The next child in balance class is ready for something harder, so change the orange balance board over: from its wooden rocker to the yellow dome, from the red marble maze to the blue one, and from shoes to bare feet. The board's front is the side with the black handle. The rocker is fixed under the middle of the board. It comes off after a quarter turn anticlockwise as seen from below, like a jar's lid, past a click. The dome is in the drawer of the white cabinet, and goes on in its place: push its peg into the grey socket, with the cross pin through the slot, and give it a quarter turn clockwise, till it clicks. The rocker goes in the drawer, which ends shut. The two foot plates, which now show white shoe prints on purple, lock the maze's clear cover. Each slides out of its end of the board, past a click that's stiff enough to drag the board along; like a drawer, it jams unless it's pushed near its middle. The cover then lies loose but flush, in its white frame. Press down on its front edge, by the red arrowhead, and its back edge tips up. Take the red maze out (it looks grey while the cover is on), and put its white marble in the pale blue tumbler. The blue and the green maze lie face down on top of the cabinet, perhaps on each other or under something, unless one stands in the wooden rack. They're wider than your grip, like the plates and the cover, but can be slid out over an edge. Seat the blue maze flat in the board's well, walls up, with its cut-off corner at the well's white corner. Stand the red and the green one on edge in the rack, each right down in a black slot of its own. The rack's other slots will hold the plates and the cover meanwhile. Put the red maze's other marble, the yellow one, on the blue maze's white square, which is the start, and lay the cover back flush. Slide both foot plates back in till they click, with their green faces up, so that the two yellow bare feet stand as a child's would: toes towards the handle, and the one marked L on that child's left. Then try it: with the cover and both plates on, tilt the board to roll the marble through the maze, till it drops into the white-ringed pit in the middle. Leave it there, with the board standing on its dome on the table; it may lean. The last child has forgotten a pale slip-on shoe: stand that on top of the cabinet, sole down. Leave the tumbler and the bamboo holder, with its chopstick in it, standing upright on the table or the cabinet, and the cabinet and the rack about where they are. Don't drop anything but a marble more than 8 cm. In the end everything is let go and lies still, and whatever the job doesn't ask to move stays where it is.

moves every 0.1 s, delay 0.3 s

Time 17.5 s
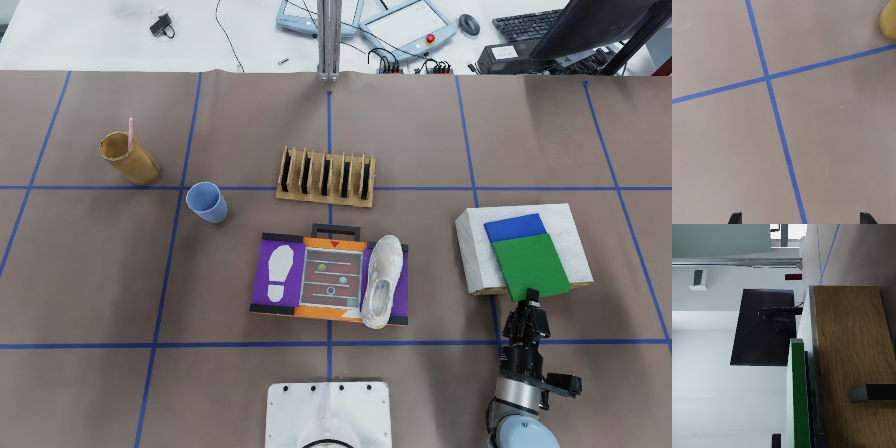C569 R607678281530500595500600500029 L299648306504600508597498477088

R501500500500500500487 L500500500500500500479
R500500500500500500487 L500500500500500500494
R500500499500500500487 L500500500500500500494
hold
hold
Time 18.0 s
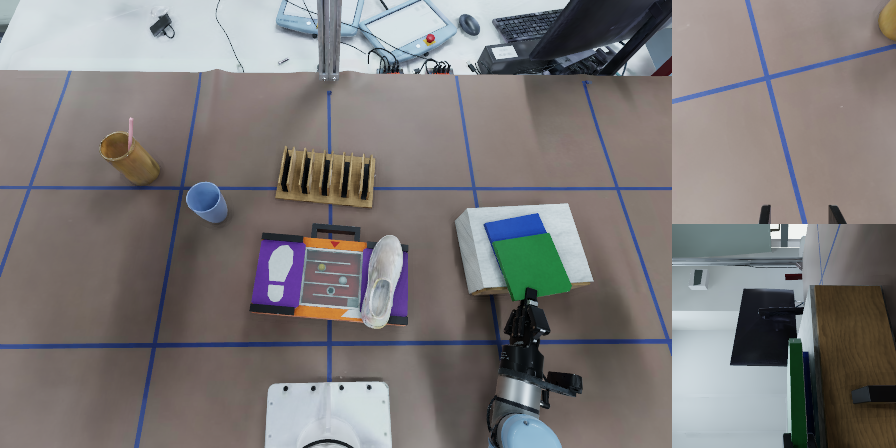C569 R608678281530500595500600500013 L299648306504600508597498477046

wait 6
R500494500
R500488500
R500487500
R500483500
R500481499
R500478498
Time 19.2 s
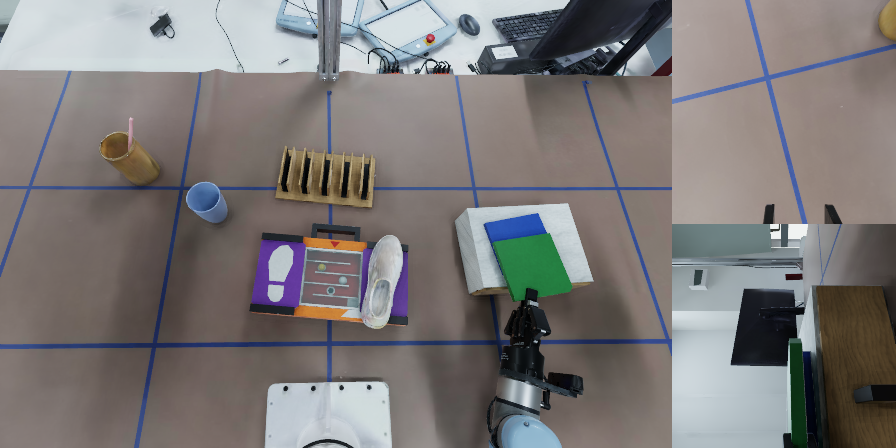C569 R608678281530500595500600500013 L299648306504600508597498477042

R500477497
R500478497
R500478497
R500478497
R500477497
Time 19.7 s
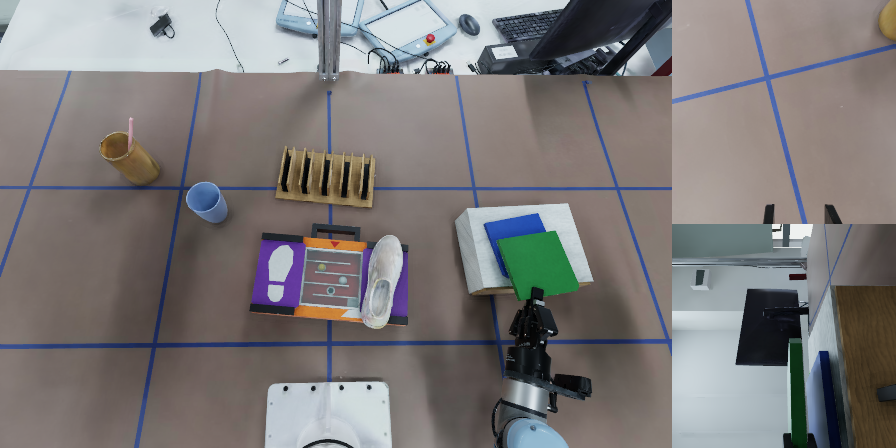C569 R607672281530500595500600500013 L299648306504600508597498477042

R499476496
R499476496
R499476496
R500478496
R500482497
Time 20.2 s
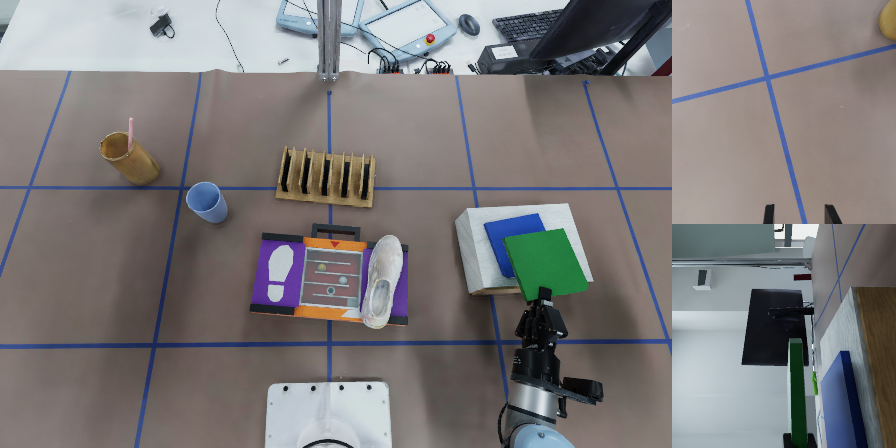C569 R607665280530500595500600500013 L299648306504600508597498477042

R500484497
R500485498
R500486498
R500486498
R500487498
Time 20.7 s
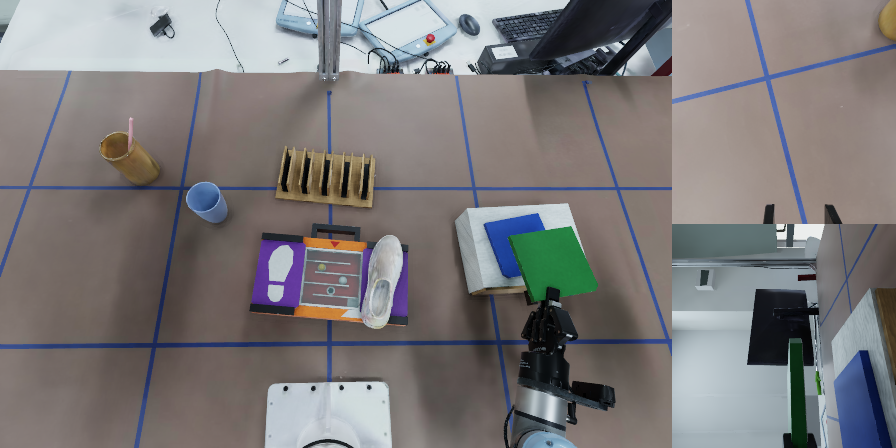C569 R607659278530500595500600500013 L299648306504600508597498477042

R500488498
R500489498
R500490498
R500491499
R500492499
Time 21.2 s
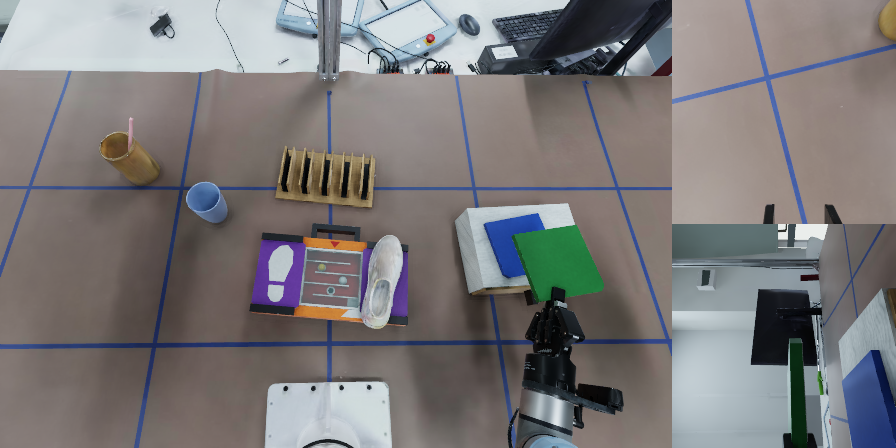C569 R606655278530500595500600500013 L299648306504600508597498477042

R501492499
R501493499
R501494499
R501494499
R500495499
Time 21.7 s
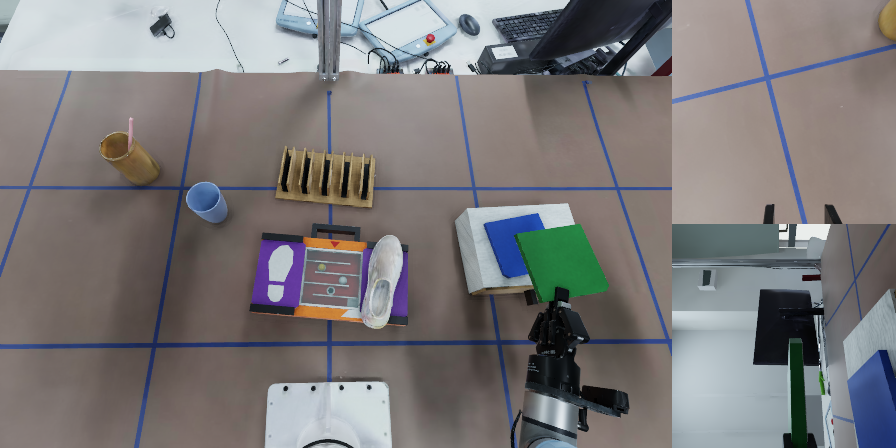C569 R606652277530500595500600500013 L299648306504600508597498477042

R500495500
R500496500
R500496500
R500496499
R500496499
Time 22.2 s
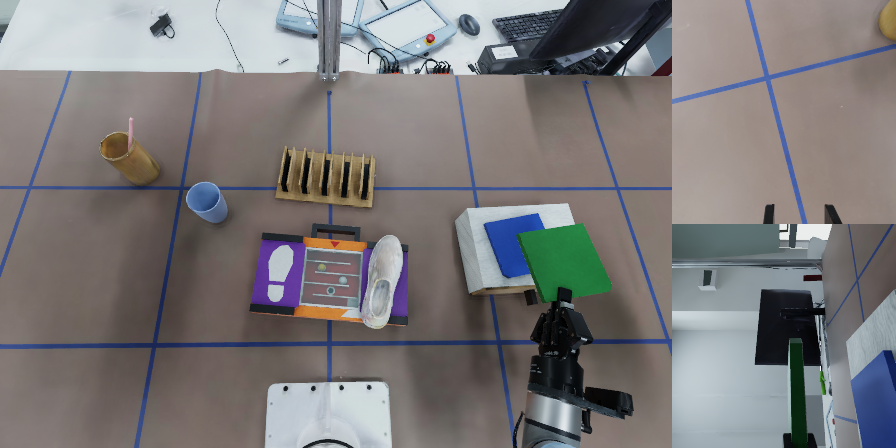C569 R606651277530500595500600500013 L299648306504600508597498477042

R500495499
R500495499
R500495500
R500496500
R500497500
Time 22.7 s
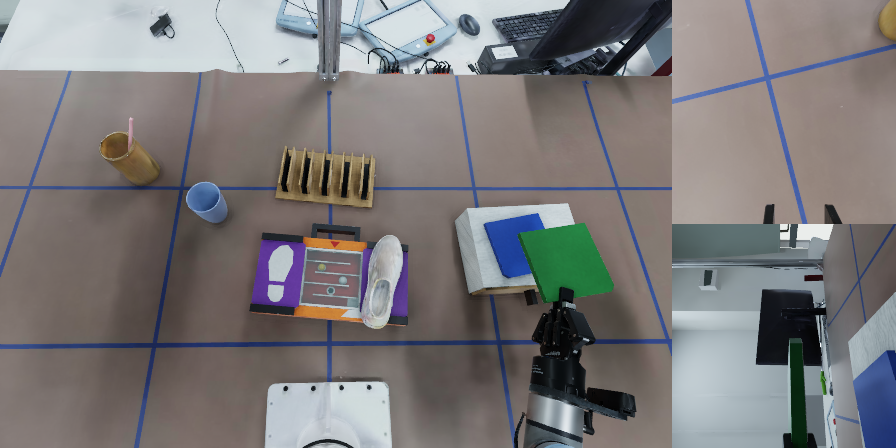C569 R606649277530500595500600500013 L299648306504600508597498477042

hold
hold
hold
hold
hold
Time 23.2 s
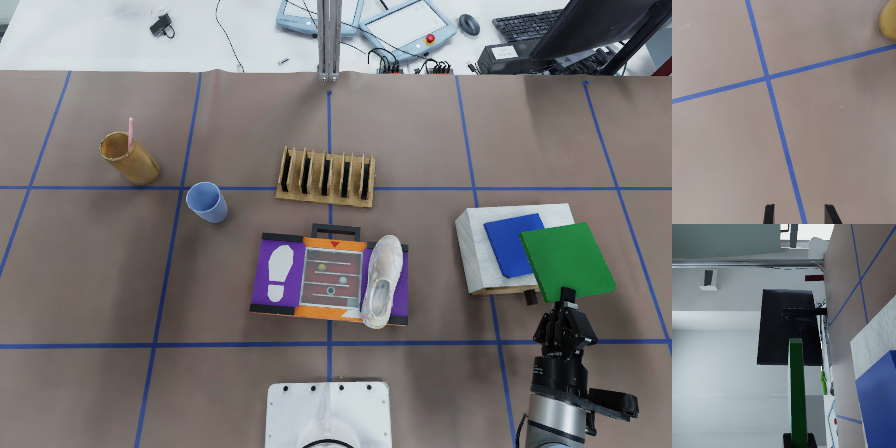C569 R606648277530500595500600500013 L299648306504600508597498477042

hold
R501500501501501503490
R502500505504506511490
R503499511509513523490
R504498518515521538490
R503499525522529551490
R499499531530535564490
R493499538536540573490
R485499545543544579490
R476497552547546582490
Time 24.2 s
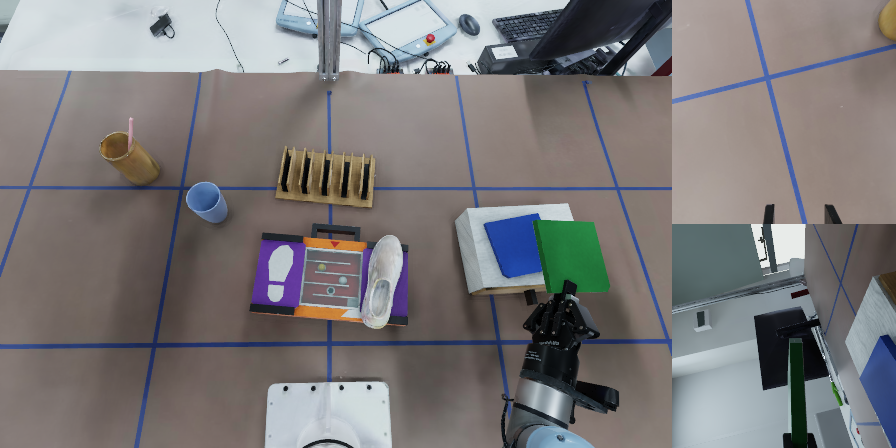C569 R607648280544501590473596512013 L299648306504600508597498477042

R467494558549546581490
R459489563549544578490
R455484565547541572490
R454480563543537563490
R459479556536531552490
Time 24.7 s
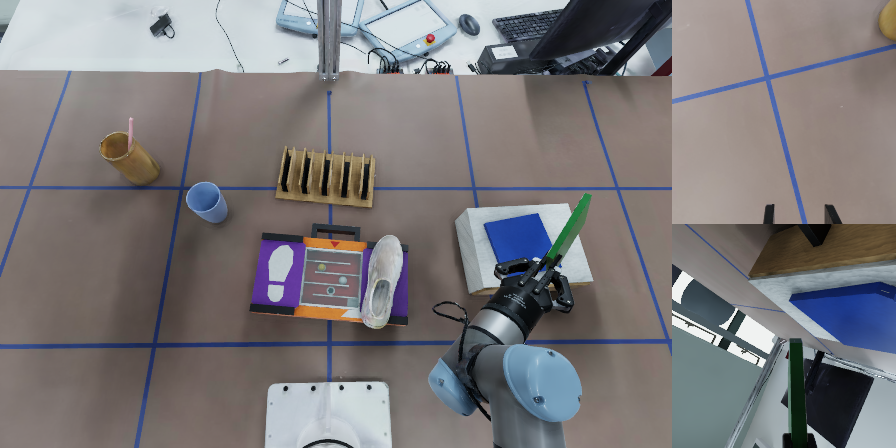C569 R603647293574518565433535566013 L299648306504600508597498477042

R467481544527523538490
R478486530517515525490
R487491518510508514490
R493496510505504507490
R497498505502502503490
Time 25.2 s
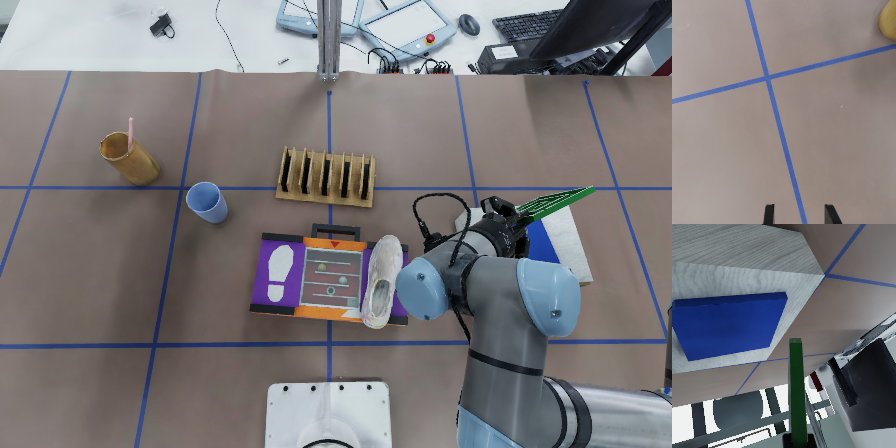C569 R590642310575543550462468586013 L299648306504600508597498477042

R498499503
R499500502
hold
R499501501501501501490
R496504503503503505490
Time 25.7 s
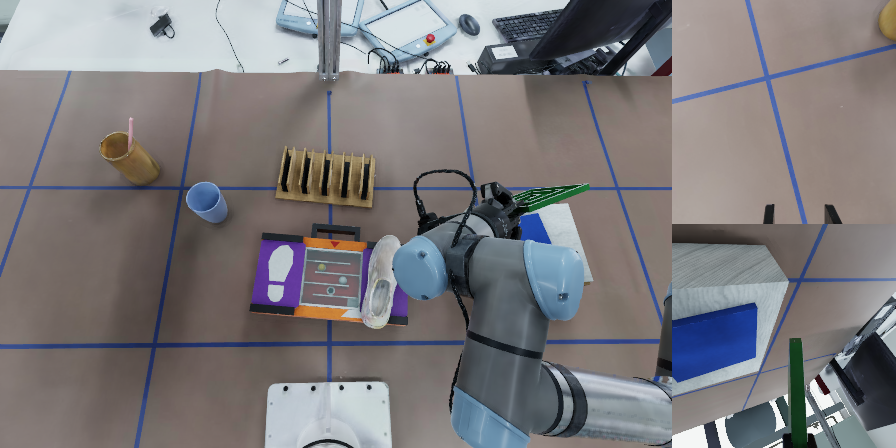C569 R588640313574547548470459586013 L299648306504600508597498477042

R490509505507506510490
R483515509511509516490
R475521514515514522490
R467526518519518529490
R460529523522522534490
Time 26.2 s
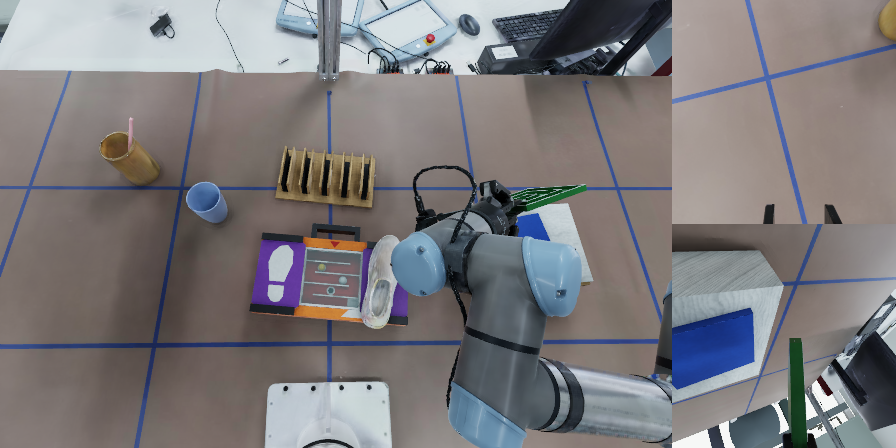C569 R586641314573549548473456586013 L299648306504600508597498477042

R452531528524526539490
R446532532526529543490
R440531536526532546490
R435529539526535549490
R432525542525536550490
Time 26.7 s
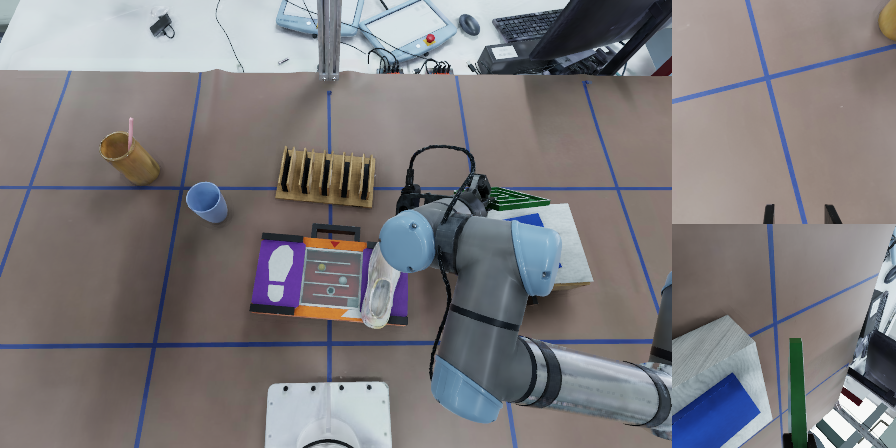C569 R576649320565561545506436577013 L299648306504600508597498477042

R430520544523537551490
R430515546521537550490
R431510546518536549490
R433505545515535547490
R437501542513532544490
